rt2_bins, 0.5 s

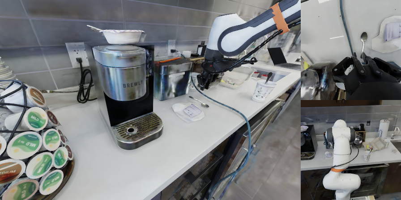R 694 -7 89, 9 -8 -99, 18 98 -7, 29. Camera 328 606 370, 73 -47 -50, -54 -84 1

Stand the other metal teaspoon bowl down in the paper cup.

0 138 135 121 133 135 136 169
